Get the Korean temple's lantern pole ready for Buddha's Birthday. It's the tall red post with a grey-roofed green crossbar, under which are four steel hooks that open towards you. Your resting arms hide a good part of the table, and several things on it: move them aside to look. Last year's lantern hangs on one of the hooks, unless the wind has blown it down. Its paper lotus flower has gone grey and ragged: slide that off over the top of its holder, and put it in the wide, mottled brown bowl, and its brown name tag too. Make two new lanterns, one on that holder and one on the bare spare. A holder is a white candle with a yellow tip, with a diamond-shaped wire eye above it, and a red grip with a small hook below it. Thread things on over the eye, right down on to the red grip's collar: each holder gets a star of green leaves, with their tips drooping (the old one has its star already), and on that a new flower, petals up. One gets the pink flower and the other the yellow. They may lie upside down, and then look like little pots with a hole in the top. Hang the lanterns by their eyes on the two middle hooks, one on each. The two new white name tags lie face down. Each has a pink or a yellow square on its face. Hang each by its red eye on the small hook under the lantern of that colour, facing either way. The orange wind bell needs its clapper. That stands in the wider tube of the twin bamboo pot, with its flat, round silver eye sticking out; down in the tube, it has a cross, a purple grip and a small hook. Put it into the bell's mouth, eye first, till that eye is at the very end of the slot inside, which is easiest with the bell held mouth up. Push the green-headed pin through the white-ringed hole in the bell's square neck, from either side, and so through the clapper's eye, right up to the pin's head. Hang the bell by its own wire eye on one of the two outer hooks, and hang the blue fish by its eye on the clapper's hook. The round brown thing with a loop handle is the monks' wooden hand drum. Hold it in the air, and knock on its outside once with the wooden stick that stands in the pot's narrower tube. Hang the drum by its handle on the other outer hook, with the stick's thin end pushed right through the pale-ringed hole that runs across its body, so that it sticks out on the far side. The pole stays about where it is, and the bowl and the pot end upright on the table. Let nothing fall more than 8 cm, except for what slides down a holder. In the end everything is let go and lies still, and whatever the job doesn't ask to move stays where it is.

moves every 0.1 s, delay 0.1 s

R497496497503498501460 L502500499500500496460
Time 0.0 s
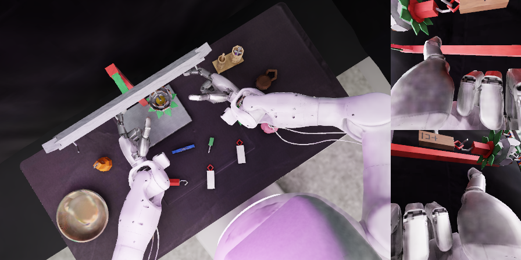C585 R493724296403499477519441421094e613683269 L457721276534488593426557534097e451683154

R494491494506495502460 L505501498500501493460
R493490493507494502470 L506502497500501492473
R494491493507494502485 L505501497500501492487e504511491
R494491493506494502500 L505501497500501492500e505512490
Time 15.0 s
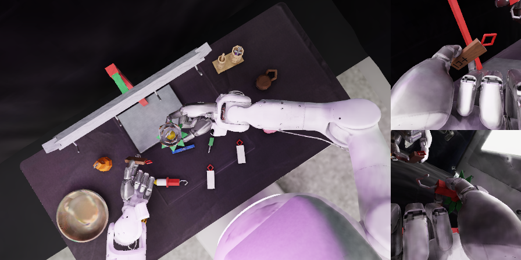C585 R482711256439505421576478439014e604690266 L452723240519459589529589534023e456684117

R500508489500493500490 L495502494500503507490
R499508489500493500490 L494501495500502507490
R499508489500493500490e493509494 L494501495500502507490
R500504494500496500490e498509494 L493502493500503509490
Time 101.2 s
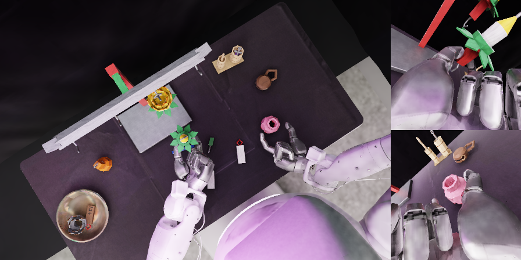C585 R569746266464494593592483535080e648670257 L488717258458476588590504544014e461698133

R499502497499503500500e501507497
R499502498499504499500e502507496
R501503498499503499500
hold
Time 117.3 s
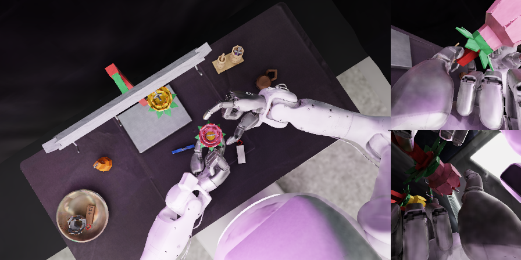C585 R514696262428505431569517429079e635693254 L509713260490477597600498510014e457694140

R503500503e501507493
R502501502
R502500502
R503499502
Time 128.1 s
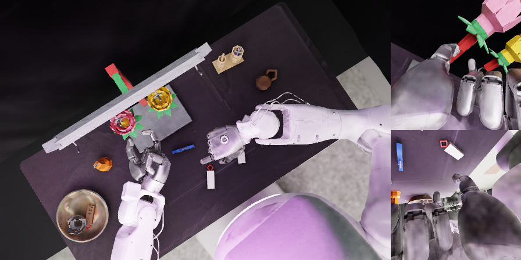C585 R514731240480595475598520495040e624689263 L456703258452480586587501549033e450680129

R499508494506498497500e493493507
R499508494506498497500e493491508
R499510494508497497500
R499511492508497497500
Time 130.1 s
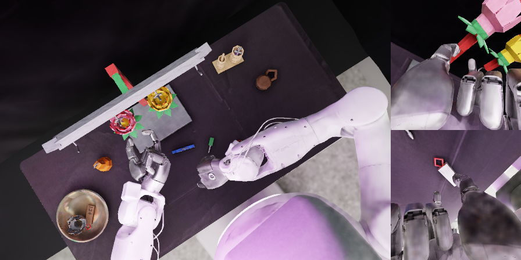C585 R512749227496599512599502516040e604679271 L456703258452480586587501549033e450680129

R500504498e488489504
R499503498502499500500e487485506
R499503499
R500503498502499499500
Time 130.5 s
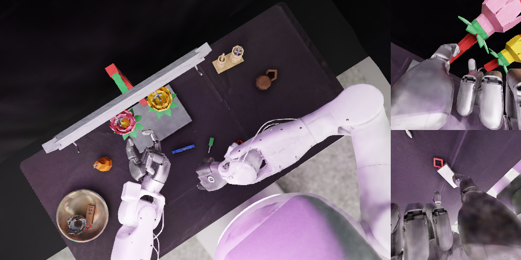C585 R512750226497599515598501518040e600676272 L456703258452480586587501549033e450680129

R500503498
R499503498502500499500e490491503
R500503499e488488503
R499502499502499500500
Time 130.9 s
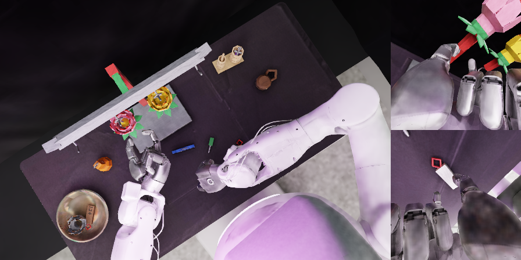C585 R512751225498598518598499518040e597675273 L456703258452480586587501549033e450680129

R499503498
R500503498502499499500
R500503499e491493501
R500503499502499500500e491491501
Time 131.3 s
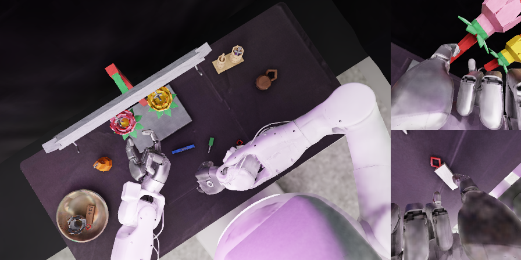C585 R512753225499598520598497519040e594673273 L456703258452480586587501549033e450680129

R500502498
hold
hold
hold
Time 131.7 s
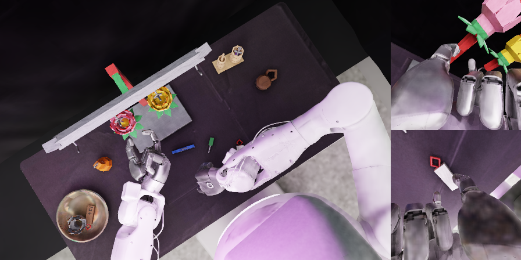C585 R512753224498598521598497520040e592672273 L456703258452480586587501549033e450680129

hold
R500504499
R500507498
R500507498500500499500
R500506498e492496500
R501504499e492494500
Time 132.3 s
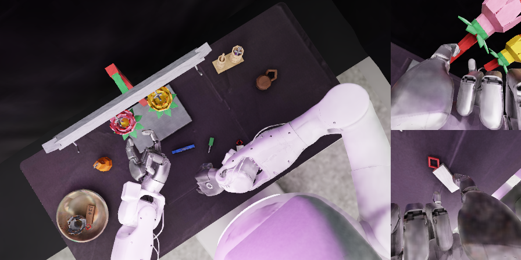C585 R513756223500598521598496520040e591673273 L456703258452480586587501549033e450680129

R500503499
R500505499
R500505499
R500504499
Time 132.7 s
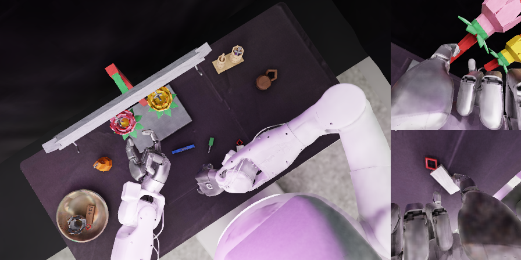C585 R513758223500598521598496520040e589672273 L456703258452480586587501549033e450680129

R500503499e494496500
R500503499e493495500
R500502499
R500502499
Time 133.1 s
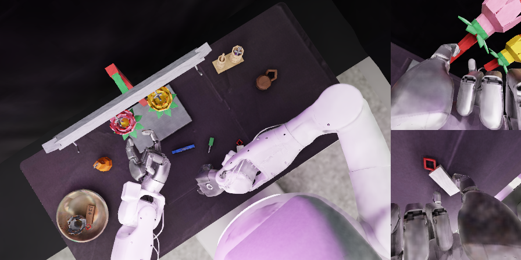C585 R513759222499598521598496520040e588671272 L456703258452480586587501549033e450680129

R500503499
R501503499
R500503499
R500503500e494497500
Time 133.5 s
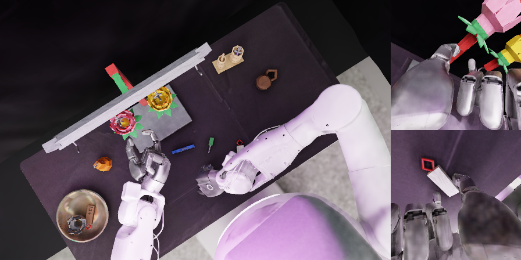C585 R513760222500598521598496520040e587671272 L456703258452480586587501549033e450680129

R500503500e494496500
R500502499
R500503499500500500492
R500503500500500500492
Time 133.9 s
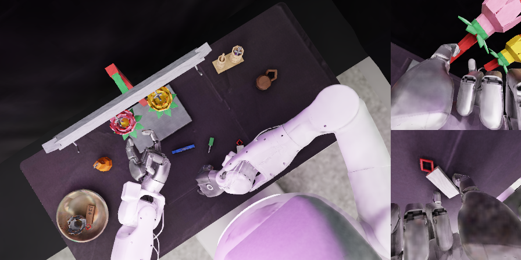C585 R513762221499598521598496520038e586671272 L456703258452480586587501549033e450680129

R500502500500500500471
R500501500500501500475
R500500500500500500488
R500500501500500499488
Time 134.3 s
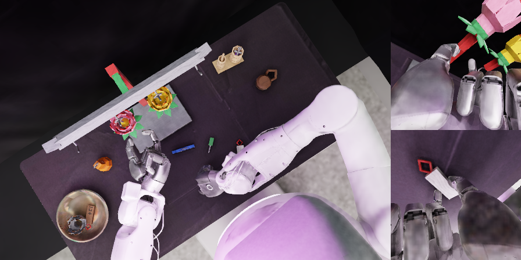C585 R513762221499598521598496520023e586671272 L456703258452480586587501549033e450680129

R500500501500500499488
hold
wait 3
R500487500
R500474500499501500490
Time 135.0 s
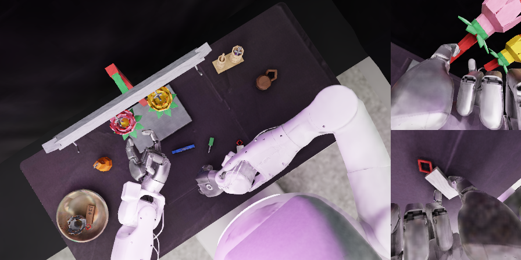C585 R513760221500598521598495520023e586670272 L456703258452480586587501549033e450680129

R498476502495504497490
R498483503491507494490
R497488504489509493490
R496492504487510493490
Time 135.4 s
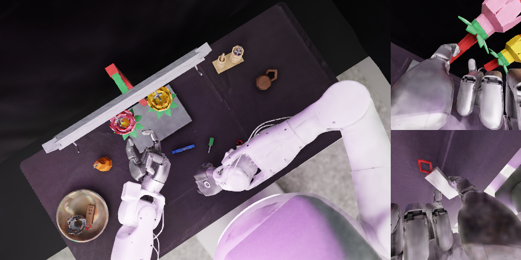C585 R512752222510599509599490511023e589667274 L456703258452480586587501549033e450680129

R497493503486510493490
R497493504486510492490
R496493504487510492490
R496493503487510493490
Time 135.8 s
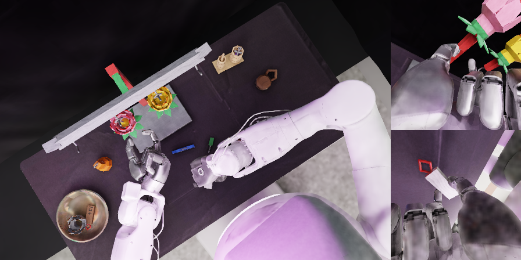C585 R511748224521597486598479499023e591669274 L456703258452480586587501549033e450680129

R497493503486510493490
R497493504486510493490
R497493504486509493490
R497493503486509494490
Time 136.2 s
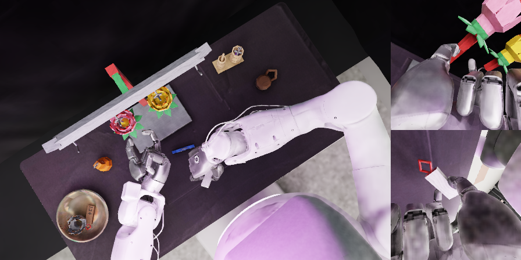C585 R509745225528588461594466491023e592671273 L456703258452480586587501549033e450680129

R497493503487510494490
R497494504486510493490
R496494504486510493490
R497493504486510494490
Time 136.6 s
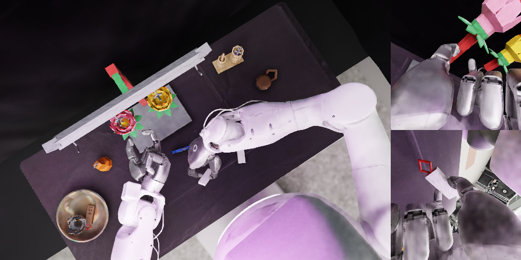C585 R508742227528574440588454485023e593673273 L456703258452480586587501549033e450680129

R497493504486510494490
R497493503486509494490
R497494503486509494490
R497494504486510494490
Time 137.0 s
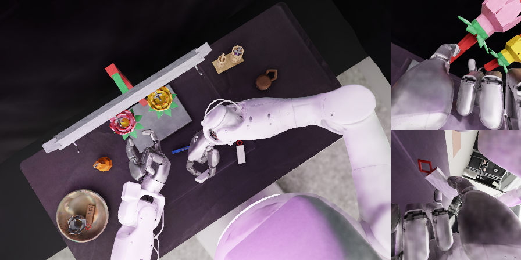C585 R506738228523554419579441484023e594677272 L456703258452480586587501549033e450680129

R497494504486510494490
R497494504486510494490
R497493504486510494490
R497493504485510494490
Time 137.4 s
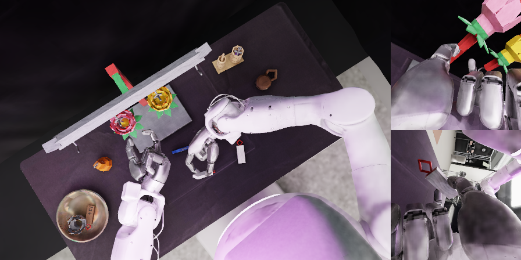C585 R505735229515535408572432486023e596679271 L456703258452480586587501549033e450680129

R497494504485509495490
R497494503486509495490
R497494503486510494490
R497494504486510494490
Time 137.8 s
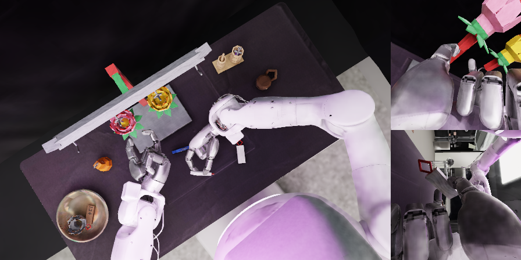C585 R503732231503512401564424493023e598682270 L456703258452480586587501549033e450680129

R497494504485509495490
R497494504485509495490
R497494504486509495490
R497494504486510495490
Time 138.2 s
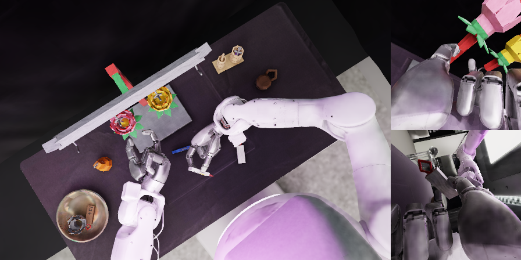C585 R502729232489489401558418502023e601685269 L456703258452480586587501549033e450680129

R497494503485510494490
R497494503485509495490
R497494504485509495490
R497494504485509495490
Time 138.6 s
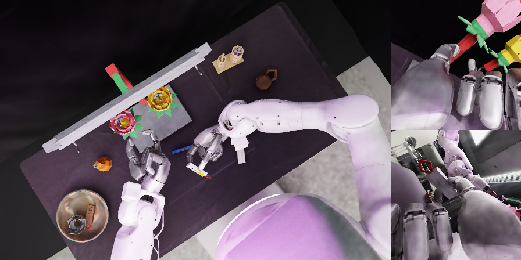C585 R500726234473468409552416514023e604687268 L456703258452480586587501549033e450680129

R497494503485509495490
R497494503485509495490
R498494504485509495490
R498494504485509495490
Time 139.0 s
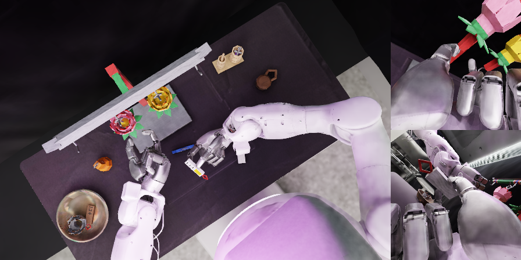C585 R499723236458451424548417527023e608689266 L456703258452480586587501549033e450680129

R497494503485509495490
R497494503485509495490
R497494503485509496490
R497494504485508496490
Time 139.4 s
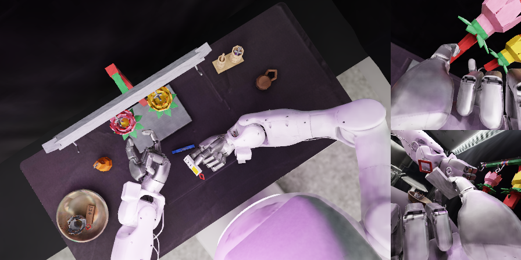C585 R497720237445438444547421540023e612690265 L456703258452480586587501549033e450680129

R497494504484508495490
R497494503484509495490
R497493503485509496490
R497493503485508496490
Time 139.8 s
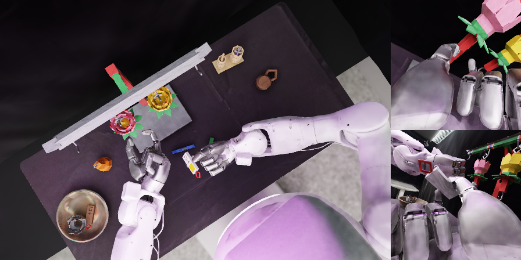C585 R496716239434432468548429552023e615692263 L456703258452480586587501549033e450680129

R497494504484508496490
R497494504484508497490
R497494503484508497490
R497494503484508496490
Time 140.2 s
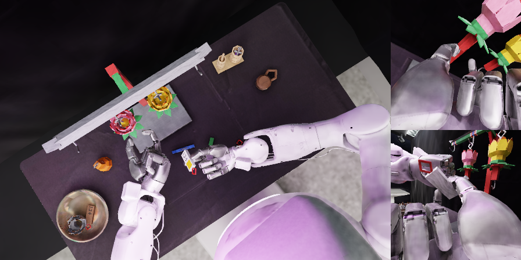C585 R494713241428431498553443563023e617694262 L456703258452480586587501549033e450680129

R498496502491504497490
R500499500
hold
hold
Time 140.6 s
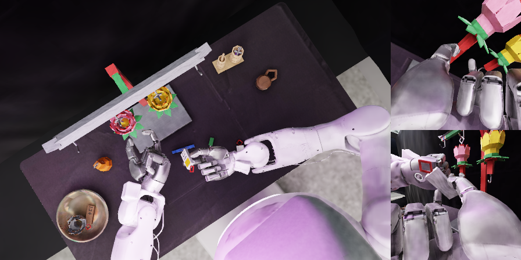C585 R494712241427432502553445564023e618694261 L456703258452480586587501549033e451680127

hold
L492500494e502500493
L477500482e504499480
L475501479e505497478
L488502489e502498489
L498501498
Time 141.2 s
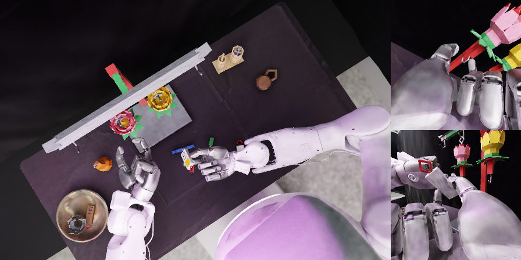C585 R494713241426432502553445564023e617694261 L448703252452480586587501549033e452680122

hold
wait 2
R496499504498502500490e498503499
R488496516493508500490e493509495
R479494530485515500490e489516491
